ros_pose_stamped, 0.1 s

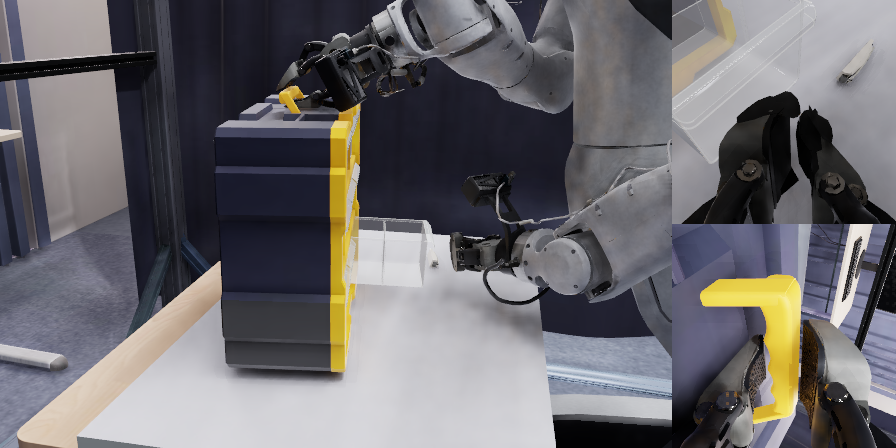R 450 143 330, 88 11 -46, 46 6 89, 20. L 216 -4 75, 71 -67 -21, -69 -72 -1, 0. Camera 162 1036 429, 23 -93 -29, -97 -24 0
right_pose: {position: {x: 0.4499, y: 0.1431, z: 0.3301}, orientation: {x: 0.564, y: 0.643, z: 0.389, w: 0.343}}
right_gripper: {position: 0.0196}
left_pose: {position: {x: 0.2163, y: -0.0035, z: 0.0754}, orientation: {x: 0.721, y: -0.291, z: 0.586, w: 0.230}}
left_gripper: {position: 0.0000}

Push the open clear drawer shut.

right_pose: {position: {x: 0.4500, y: 0.1423, z: 0.3282}, orientation: {x: 0.564, y: 0.639, z: 0.390, w: 0.350}}
right_gripper: {position: 0.0323}
left_pose: {position: {x: 0.2232, y: -0.0037, z: 0.0753}, orientation: {x: 0.720, y: -0.291, z: 0.586, w: 0.230}}
